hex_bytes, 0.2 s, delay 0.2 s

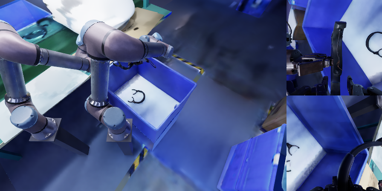R -102 834 816, -66 74 -8, -74 -67 -3, 20. L -176 776 829, 72 66 18, -67 74 -5, 40. Camera 941, 0 85 53, 100 0 0

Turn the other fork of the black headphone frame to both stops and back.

7678047F58107FB765FE78607FE7FC7F78A28008A7
